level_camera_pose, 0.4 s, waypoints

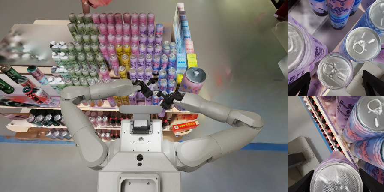R 134 1092 565, -39 89 24, 52 0 85, 61. L 19 1074 666, 39 88 28, 59 -1 -81, 76. Camera 1324, -1 86 50, 100 2 0
R533773391461589524552500585061 L505768416539588528559499419076

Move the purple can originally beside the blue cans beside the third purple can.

R533773391461589524552500585020 L505777419538588528560499420077
